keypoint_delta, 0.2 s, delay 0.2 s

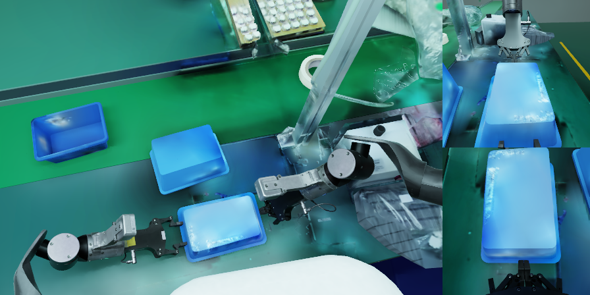R 107 785 210, -60 79 -15, -24 0 97, 0. L -106 804 154, 87 44 22, 24 0 -97, 44. Camera 833, 0 90 44, 100 0 0

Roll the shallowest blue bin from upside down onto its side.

R492501497500499500500500500 L505500501501500496499500505
